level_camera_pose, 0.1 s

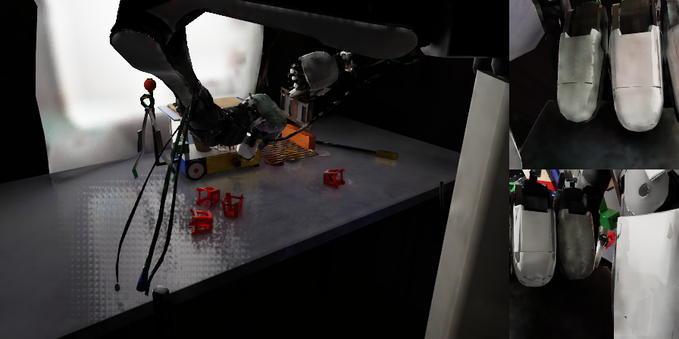R 112 260 1133, -34 91 21, 82 18 55, 3, tips 41 84 64, 42 55 69, 27 74 5, 41 73 -7, 56 69 -19. L 3 331 910, 23 94 24, 71 -33 63, 22, tips 35 -98 73, 36 -50 75, 19 -74 13, 33 -75 -3, 47 -74 -14. Camera 412, 0 38 92, 100 0 0
R528565533466591521582518555003t500500500i500500500m500500500r500500500l500500500 L501583477523594524571467563022t500500500i500500500m500500500r500500500l500500500

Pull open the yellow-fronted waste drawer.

R528565533466591521582518555000 L497584479509596528578475558031
